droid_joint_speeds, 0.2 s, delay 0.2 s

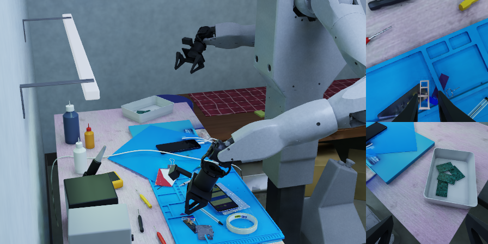R joints 44 -28 -38 119 -15 -19 60, 331 -435 178, 63 54 -56, 65 -76 0, 82. L joints 8 63 -29 -87 48 43 16, 546 484 43, 41 -17 -89, -36 -93 2, 23. Camera 885 1792 888, -22 -89 -39, -97 24 0

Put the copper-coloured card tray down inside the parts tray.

[0.00, 0.00, 0.00, 0.00, 0.00, 0.00, 0.00, 0.09, -0.01, -0.02, 0.00, 0.02, 0.01, -0.01, -0.03, 0.73]
